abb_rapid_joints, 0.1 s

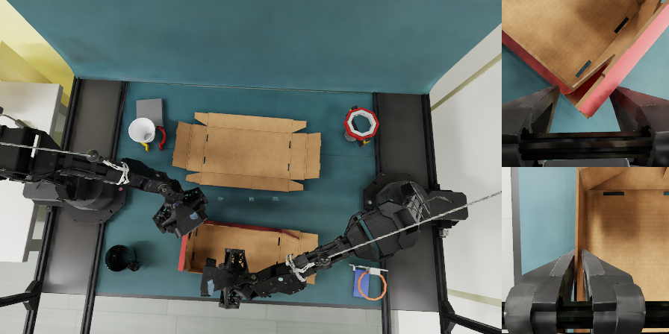R joints 29 34 -5 -31 34 54, -229 65 44, 2 57 -82, 100 -5 0, 3. L joints -1 -1 46 -44 38 83, -89 156 47, -42 -23 -88, -62 77 9, 50. Camera -151 -23 1026, 24 1 -97, 5 -100 0
T_ROB_R: MoveAbsJ [29.2,33.7,-4.7,-31.1,34.4,53.8], vmax, fine, tool0;
T_ROB_R: g_MoveTo 2.7;
T_ROB_L: MoveAbsJ [-0.8,-1.0,46.4,-43.7,37.7,82.5], vmax, fine, tool0;
T_ROB_L: g_MoveTo 50.2;

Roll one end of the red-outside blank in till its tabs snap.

T_ROB_R: MoveAbsJ [28.7,34.0,-3.7,-30.7,34.9,54.1], vmax, fine, tool0;
T_ROB_R: g_MoveTo 0.0;
T_ROB_L: MoveAbsJ [3.1,2.8,41.1,-45.6,46.1,80.2], vmax, fine, tool0;
T_ROB_L: g_MoveTo 48.5;
